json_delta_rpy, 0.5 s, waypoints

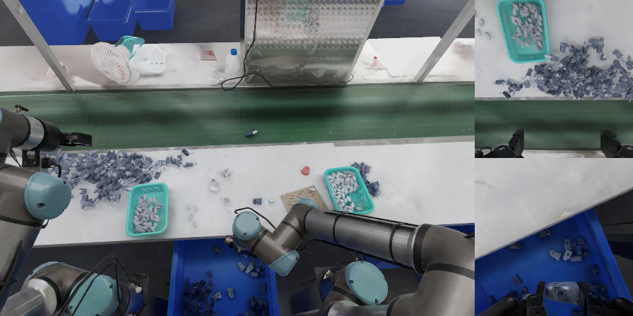R 140 -44 50, 0 0 -100, -41 -91 0, 41. L 381 440 428, 48 -1 -88, 2 100 -1, 87. Camera -93 -2 1047, 54 -4 -84, -5 -100 1

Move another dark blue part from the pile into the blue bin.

{"right": {"position": {"x": 1.5, "y": 0.6, "z": 3.2}, "rotation": {"roll": 0.1, "pitch": 0.0, "yaw": 0.0}, "grip": 0.59}}
